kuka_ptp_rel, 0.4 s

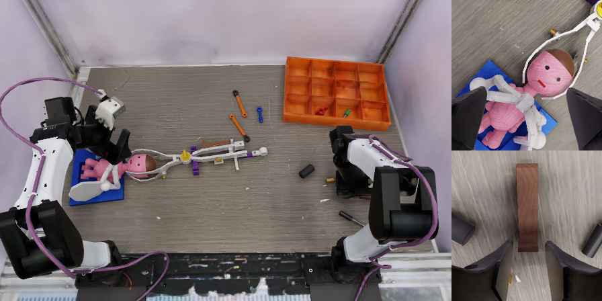R joints -1 89 47 -53 29 102, 224 -361 27, -8 -48 -87, -98 19 -1, 37. L joints 13 79 60 -40 34 43, 326 305 151, 54 -45 -71, -64 -77 0, 89. Camera -162 -9 962, 49 1 -87, -1 -100 -2

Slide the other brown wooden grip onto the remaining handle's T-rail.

R: PTP_REL {A1 -0.04, A2 0.15, A3 0.02, A4 0.15, A5 0.00, A6 -0.08}
R: GRIP(37.9)
L: GRIP(89.4)
